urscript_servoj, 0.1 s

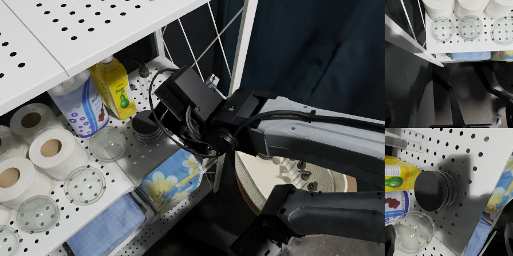R joints 14 62 39 -31 13 81, 288 -171 131, 63 -7 -78, -75 -34 -57, 97. L joints 21 63 90 -91 10 19, 194 247 309, 47 -2 -88, -1 -100 2, 98. Camera 38 2 599, 40 -35 -85, -66 -75 0
servoj([0.2469, 1.0757, 0.6884, -0.5352, 0.2196, 1.4136]) # right
rq_move(3) # right
servoj([0.3655, 1.1004, 1.5684, -1.5851, 0.1808, 0.3242]) # left
rq_move(0) # left

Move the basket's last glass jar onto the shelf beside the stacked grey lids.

servoj([0.2419, 0.9946, 0.6360, -0.5465, 0.2763, 1.3527]) # right
rq_move(0) # right
